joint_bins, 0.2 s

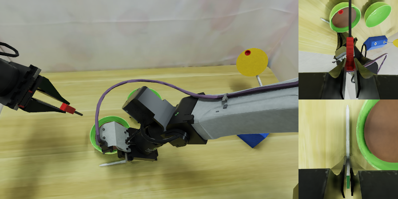R joints 57 107 58 -11 -22 -32, 180 48 18, -5 60 -80, 100 9 0, 5. L joints -3 78 71 -71 26 -63, 237 193 208, 16 -45 -88, 80 -46 38, 14. Camera -4 45 544, 58 -9 -81, -9 -99 5

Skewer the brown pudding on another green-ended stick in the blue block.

130 117 136 103 129 130 0 128 128 128 128 128 128 0
